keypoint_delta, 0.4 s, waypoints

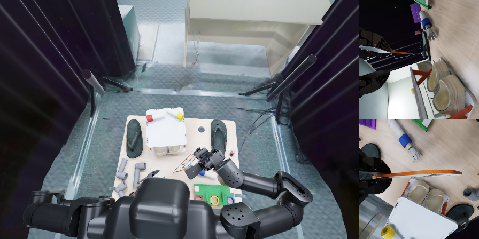R 109 997 270, -19 92 35, -56 -39 73, 5. L -89 1035 169, 69 15 71, -64 -33 70, 39. Camera 1233, 1 90 44, 100 -1 0

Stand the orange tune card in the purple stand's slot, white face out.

R511503498496497507500500498 L476485475464532515483522517
